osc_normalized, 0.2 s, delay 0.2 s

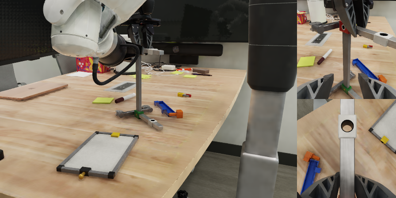R 358 181 233, -23 18 -96, 61 79 0, 16. L 351 313 216, 16 -92 -34, -98 -18 0, 30. Camera 28 880 294, 39 -88 -27, -91 -40 0

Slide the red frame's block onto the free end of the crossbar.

[0.006, 0.005, 0.011, 0.005, -0.002, -0.001, 1.00, 0.000, 0.000, 0.000, 0.000, 0.000, 0.000, 0.21]
